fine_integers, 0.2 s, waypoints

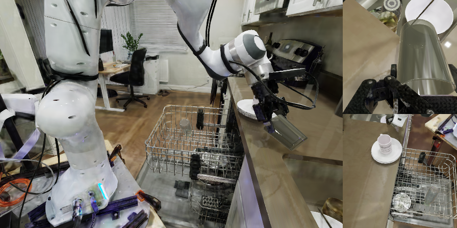R 541 -323 283, -10 -60 -79, -99 13 2, 73. Camera -31 -491 580, 53 72 -45, 81 -59 0
54137,-32252,28310,17092,-19301,5581,7298

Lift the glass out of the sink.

52968,-29932,28751,16300,-18552,6661,3287
